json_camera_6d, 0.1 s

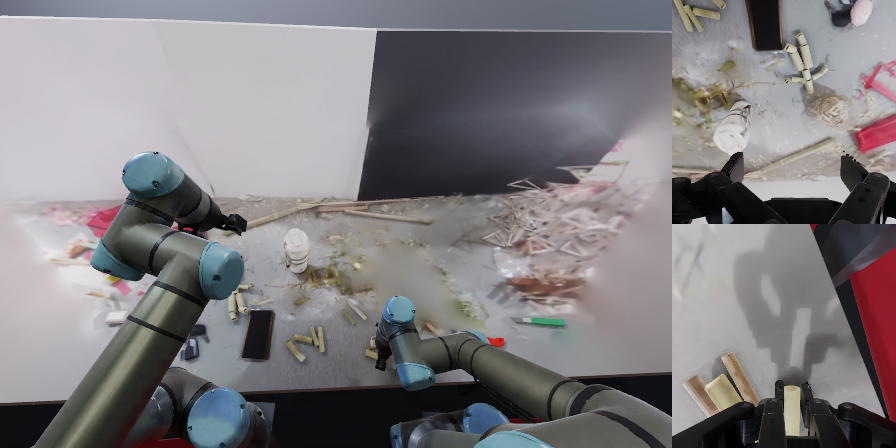R 145 426 914, -3 70 71, -35 66 -66, 17. L -291 16 736, -2 30 95, -100 -7 0, 88. Camera 962, 3 -70 -71
{"right": {"position": [0.145, 0.426, 0.914], "rotation": [0.935, 0.272, -0.229, -0.354, 0.658, -0.665], "gripper": 0.017}, "left": {"position": [-0.291, 0.016, 0.736], "rotation": [-0.070, 0.952, -0.298, -0.997, -0.073, 0.000], "gripper": 0.088}}

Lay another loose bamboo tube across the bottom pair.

{"right": {"position": [0.146, 0.413, 0.902], "rotation": [0.938, 0.266, -0.223, -0.346, 0.660, -0.667], "gripper": 0.000}, "left": {"position": [-0.291, 0.015, 0.736], "rotation": [-0.070, 0.952, -0.298, -0.997, -0.073, 0.000], "gripper": 0.088}}
